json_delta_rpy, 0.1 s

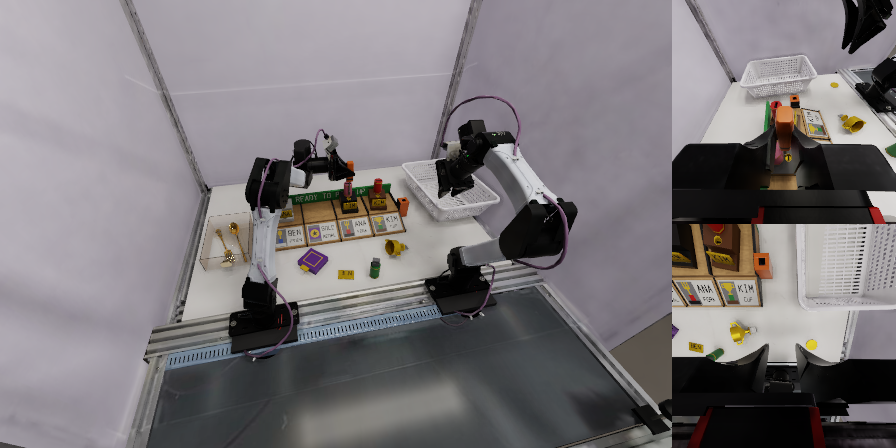R 210 -319 228, 56 0 -83, 1 -100 0, 44. L 425 -49 213, -7 -100 2, -100 7 -5, 20. Camera -432 176 756, 72 -14 -68, -19 -98 0

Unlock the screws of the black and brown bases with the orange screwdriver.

{"right": {"grip": 0.50}, "left": {"position": {"x": -0.2, "y": 0.2, "z": -1.5}, "rotation": {"roll": 0.1, "pitch": 0.2, "yaw": 0.1}, "grip": 0.00}}
